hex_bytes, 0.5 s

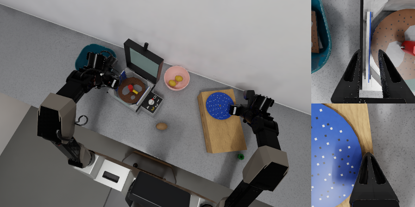R 426 804 187, 4 85 52, 100 -2 -5, 0. L -204 733 318, 27 86 43, 83 1 -56, 25. Camera 907, 0 97 24, 100 0 0

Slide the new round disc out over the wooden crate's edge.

81061F7F7800800800FFF800800800800800800BC0
